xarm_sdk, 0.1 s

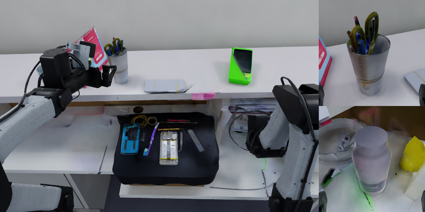R 336 -411 175, 58 -68 -45, -77 -64 -1, 97. L 383 230 473, 92 -34 -19, -35 -94 1, 98. Camera -253 -3 872, 74 5 -67, 4 -100 -3
right.set_servo_cartesian([336.0, -410.5, 175.1, -178.3, -63.5, -51.7])
right.set_gripper_position(842)
left.set_servo_cartesian([382.6, 229.6, 472.5, 176.6, -78.9, -17.0])
left.set_gripper_position(847)

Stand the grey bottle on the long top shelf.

right.set_servo_cartesian([345.3, -416.4, 166.0, -181.4, -63.4, -48.4])
right.set_gripper_position(850)
left.set_servo_cartesian([382.6, 229.6, 472.6, 176.6, -79.0, -17.0])
left.set_gripper_position(850)
